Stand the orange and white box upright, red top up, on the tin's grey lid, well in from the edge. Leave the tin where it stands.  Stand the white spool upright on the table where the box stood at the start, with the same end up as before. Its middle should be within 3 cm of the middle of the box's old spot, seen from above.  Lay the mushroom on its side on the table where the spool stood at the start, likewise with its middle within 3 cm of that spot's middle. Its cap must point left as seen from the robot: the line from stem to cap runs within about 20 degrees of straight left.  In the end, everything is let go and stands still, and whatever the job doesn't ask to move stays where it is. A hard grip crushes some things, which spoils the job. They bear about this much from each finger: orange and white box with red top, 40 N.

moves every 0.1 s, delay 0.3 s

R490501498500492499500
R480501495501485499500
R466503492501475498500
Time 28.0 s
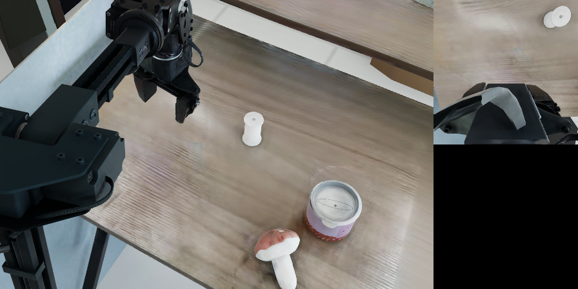C554 R480626357493600500417494556051

R455502491502468497500
R450502490502465497500
R449503489501464497500
R457505491501469497500
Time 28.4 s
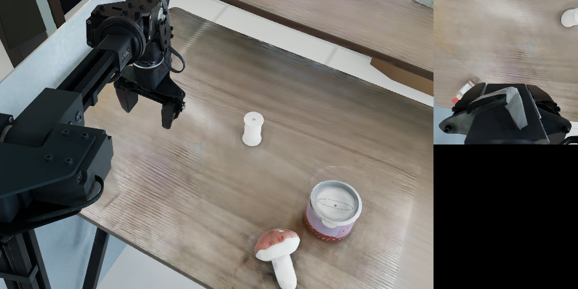C554 R472629355494600498407495537051

R464506493501474498500
R477506495500482498500
R486506497500488498500
R494504498500493499500
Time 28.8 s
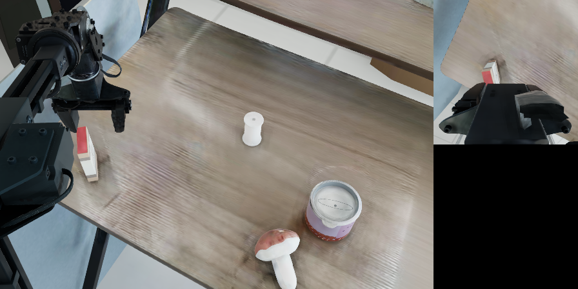C554 R454631351498600498400498493051

R498500499500497499500
hold
hold
hold
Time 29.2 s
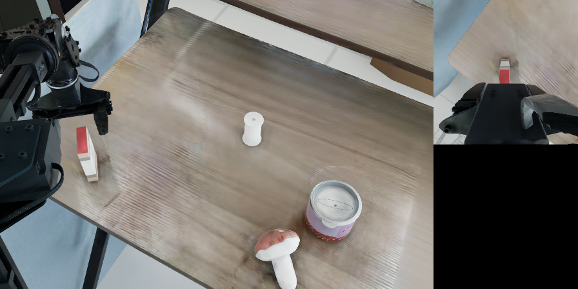C554 R450633350500600498402499479051

R498506500
R497513501501501500500
R498519501
R499522499
R499519499499500500494
R499516498499500500494
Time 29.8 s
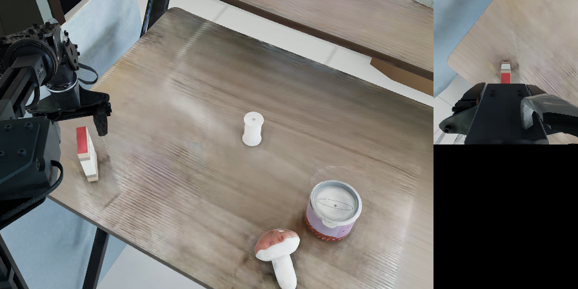C554 R449635351500600500402500478051

R499511499499500500487
R499507499499500500487
R500504500499500500487
R500502500500500500487
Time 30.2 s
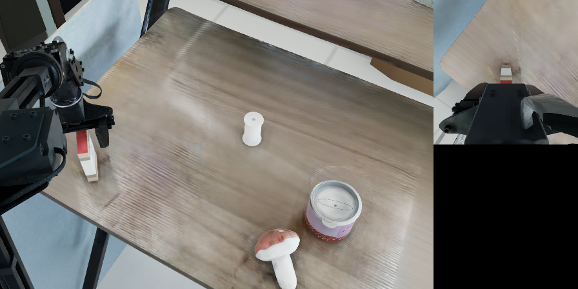C554 R449642351500600500402500478044

R499501499500500500487
R499501499500500500487
R500501499500500500488
R500501500500500500490
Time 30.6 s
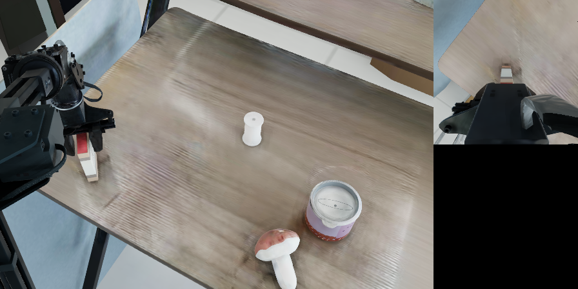C554 R449643351500600499402500478024

R500500500500500500492
R500501500500500500494
R500501500500501500495
R500501500500500500495
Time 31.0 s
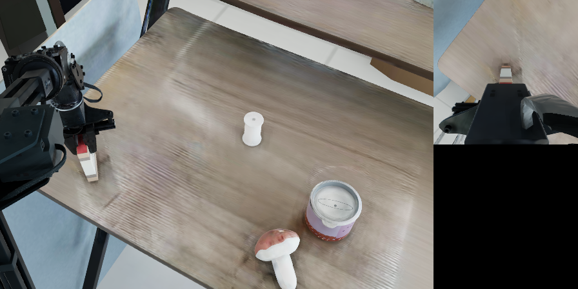C554 R449643351500600499402500478009

R499500499500500500495
R502488499500500500504
R503475499
R523472495
R543470495
R559477492502503500500
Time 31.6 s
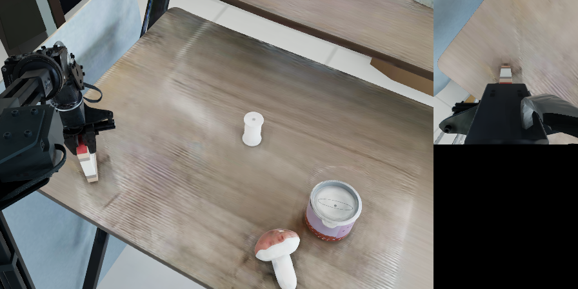C554 R449642350501600497403500478009

R565484490502505500500
R565488487500505500500
R565488487501505500500
R565488487501504500500
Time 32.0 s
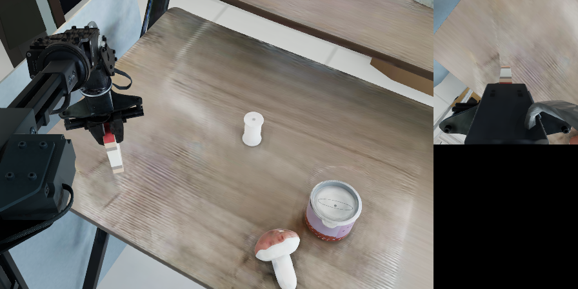C554 R463633348500600499403500475009

R565488487501505500500
R564487487501505499500
R564489487501505500500
R564490486501504500500
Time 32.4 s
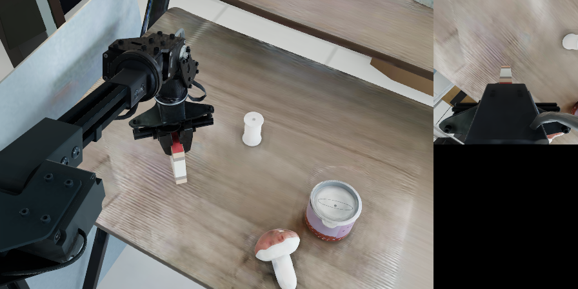C554 R486630342500600498403499475009

R564492485500504500500
R564493484500504500500
R563494484500504501500
R555498485499505501500
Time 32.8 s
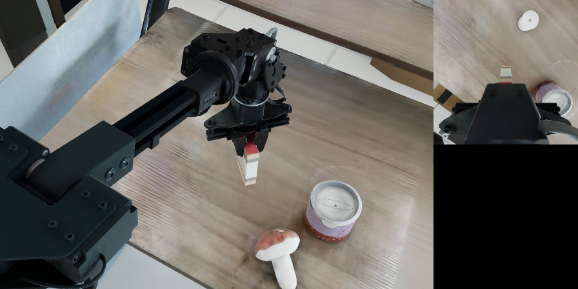C554 R509625338501600501403501475009

R547503487500504501500
R531507490
R519509493
R508506496
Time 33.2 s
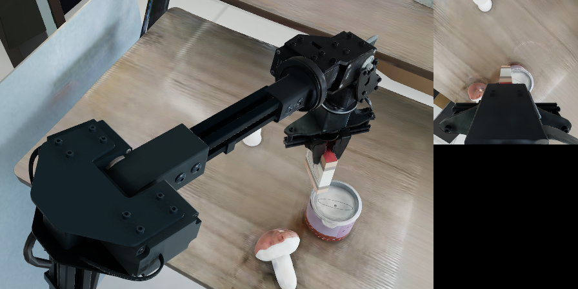C554 R530622333502600501403502477009

R504502498
R503499499
R502499499
R503499499
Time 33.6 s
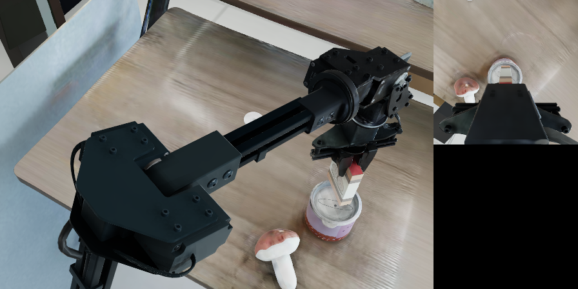C554 R536625331501600500402501478009

R502499499
R502499498
R502499499
R503499499
R502499499
R502499499
R502499499
R502499498
R501505496500500501500
R500511492499500502500
R500512493
R501512494
R502509496
R501507497
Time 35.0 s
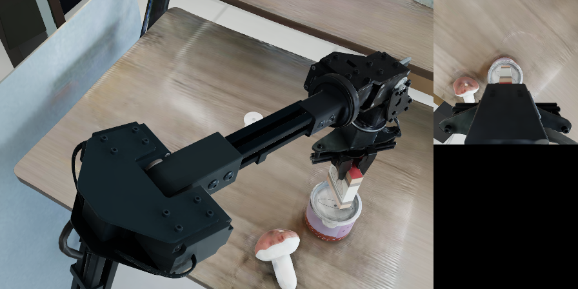C554 R536627330500600499403500478009

R501504497500501501528
R502502498500501501528
R501502498500501501519
R501502498
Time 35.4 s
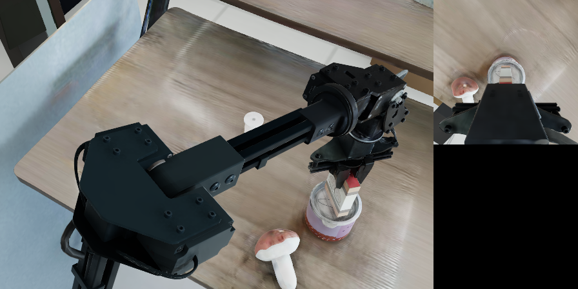C554 R536629329500600499402500478013

R502501498
R502501498
R502500498
R501488498500501500515
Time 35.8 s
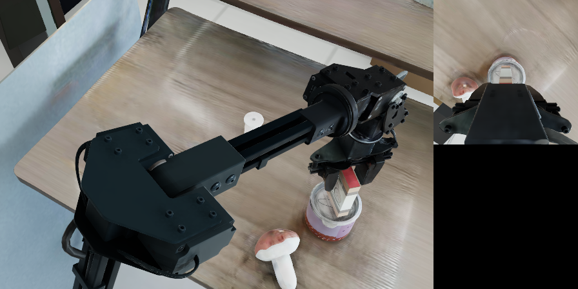C554 R536630329500600499402499478036

R501475498500501500515
R492467511501501500508
R484465524
R474485537
R465506547501499499500
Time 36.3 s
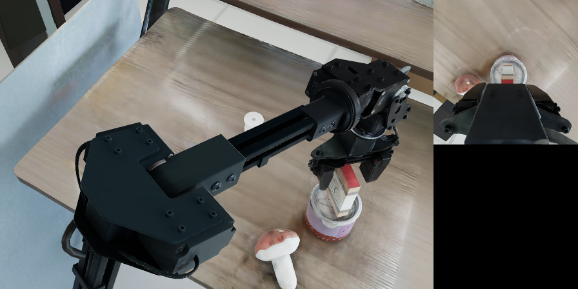C554 R536626329498600497402497478050

R462520548500500500500
R463526548500500500500
R464529546500501501500
R464529545500501501500
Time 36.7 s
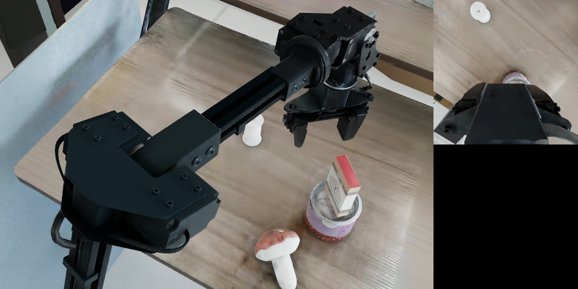C554 R527622342499600498402499481050

R470529538500500500500
R475529530500500500500
R484524517
R493518509
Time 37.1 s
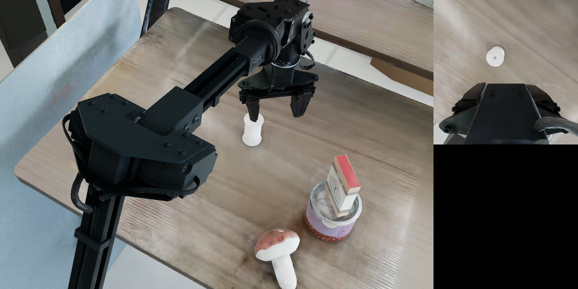C554 R515632359500600498401499485050

R498508504
R498503501
R499501501
hold
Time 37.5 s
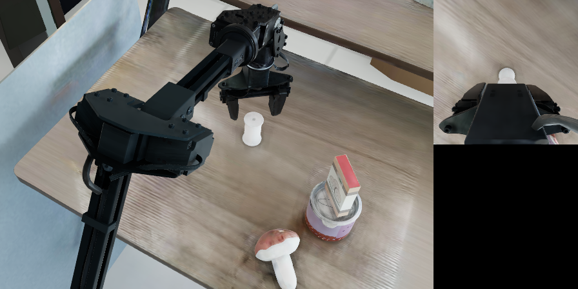C554 R510640365500600498401499485050

R499499502
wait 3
R500506500501502500500
R502513498
R502517498
R501521497499501501500
R501519497499501501494
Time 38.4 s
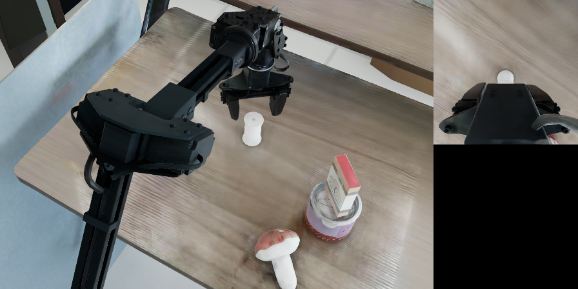C554 R510642366501600500401501486050

R501515497499501501494
R501510498
R501508498
R501505498499500500494
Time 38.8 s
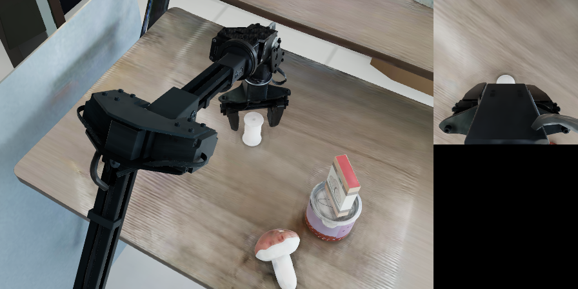C554 R510648366501600500401501486047

R501503498499500500494
R501501499500501500487
R501502499500501501487
R501501499500501501487
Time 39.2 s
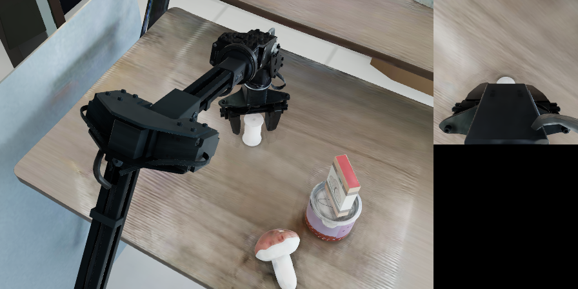C554 R510650366500600500401500486041

R501502498499500500487
R501502498499500500494
R501502498499501501494
R499490498500501501494
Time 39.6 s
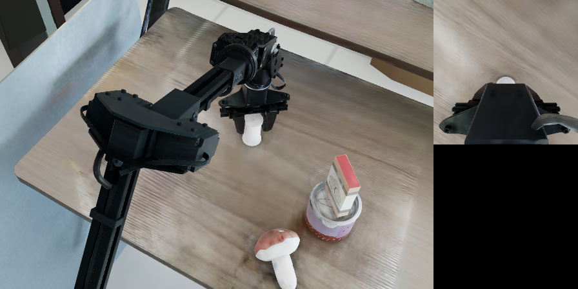C554 R510650366500600500401500486029

R498478498500500500504
R479476494
R461477489
R448484487
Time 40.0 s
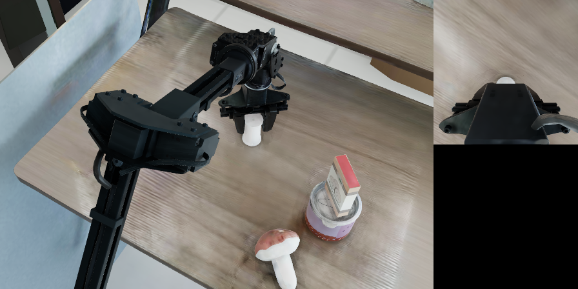C554 R510649365500600499401500486029

R443490490
R443494489
R443495488
R443496487
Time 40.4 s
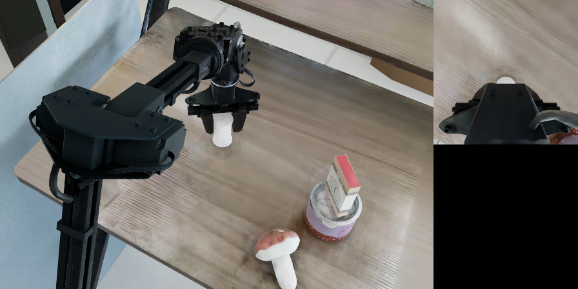C554 R496644361500600497401499489029

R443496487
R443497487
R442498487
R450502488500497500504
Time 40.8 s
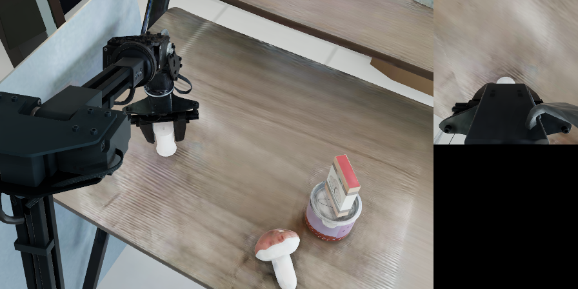C554 R475644356500600497401500489029

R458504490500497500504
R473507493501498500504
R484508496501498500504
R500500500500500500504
